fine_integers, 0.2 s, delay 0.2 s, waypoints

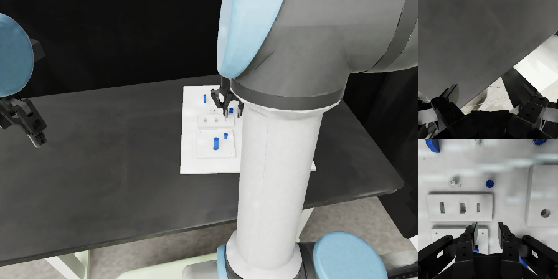R 527 -212 69, 0 0 -100, -19 -98 0, 30. L 324 251 303, 0 1 -100, -67 -74 -1, 85. Camera -111 2 703, 65 -14 -75, -22 -98 0
52739,-21229,6947,31250,-2942,-14,3008,32413,25123,30264,-29269,11231,44,8493

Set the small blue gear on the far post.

61947,-28758,5955,31257,-2946,-46,3023,32413,25122,30266,-29269,11231,43,8491
